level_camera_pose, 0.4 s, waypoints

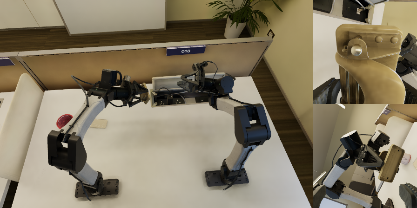R 109 653 537, -99 -13 6, -10 94 34, 74. L -70 718 506, 83 48 27, 45 -88 16, 52. Camera 969, -1 84 53, 100 1 0
R527663384401487506490594534074 L482680376583548527545412516052

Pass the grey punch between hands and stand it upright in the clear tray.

R527663384401487506490594533074 L468695374563571532552431550011
